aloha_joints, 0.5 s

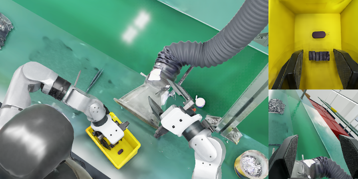R joints -42 -89 20 -7 71 -14 47, 291 -102 344, 37 93 -2, 79 -30 53, 56. L joints -84 46 -96 -16 -51 30 -26, 192 -19 26, -15 -52 -84, -97 25 1, 42. Camera 14 -213 964, 36 24 -90, 55 -83 0
[-1.461, 0.795, -1.671, -0.279, -0.896, 0.524, -0.454, 0.51, -0.741, -1.547, 0.356, -0.127, 1.247, -0.247, 0.828, 0.68]

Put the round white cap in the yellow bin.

[-1.523, 1.017, -1.600, -0.459, -1.024, 0.562, -0.423, 0.51, -0.741, -1.547, 0.356, -0.127, 1.247, -0.247, 0.828, 0.68]
